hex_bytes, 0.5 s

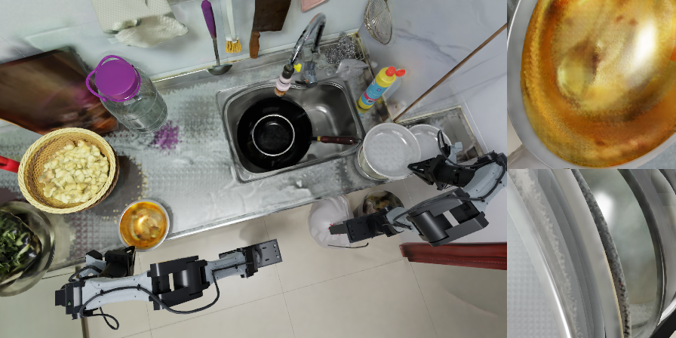R 518 921 227, -53 75 39, 60 66 -46, 10. L -377 950 -35, 6 85 52, 8 -53 85, 16. Camera 1085, 0 97 23, 100 0 0

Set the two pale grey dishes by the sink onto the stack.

9D7A31628815B1FB60FFF800800800800800800D82
